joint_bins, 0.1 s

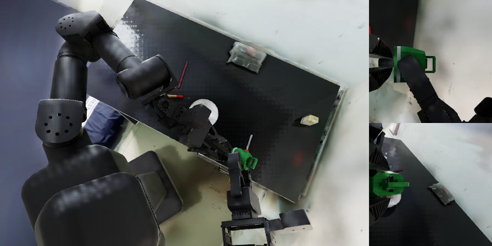R joints -41 -64 23 -145 -153 19 -51, 366 -41 270, 49 73 -47, 28 -65 -71, 40. L joints -71 67 -57 -147 110 33 25, 349 -16 249, 45 -81 -38, -84 -52 13, 13. Camera 228 19 808, 11 19 -98, 87 -49 0

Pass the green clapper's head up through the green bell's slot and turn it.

128 127 128 128 129 128 128 0 128 128 128 128 128 128 128 0
